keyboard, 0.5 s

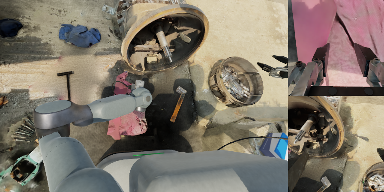R 635 478 307, -34 59 73, 91 0 42, 101. L 117 961 219, -7 97 21, 99 9 -10, 38. Camera 1028, 21 95 23, 98 -22 0

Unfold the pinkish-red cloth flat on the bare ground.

L> a13 f3 w4 e1
